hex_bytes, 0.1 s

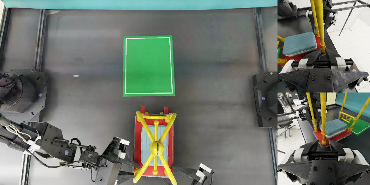R 69 597 -108, -79 34 50, 53 0 85, 38. L -31 598 -99, 83 50 -26, -30 -1 -95, 15. Camera 680, -4 97 23, 100 4 0

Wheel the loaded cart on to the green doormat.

80080080080080080068A800800800800800800FFF
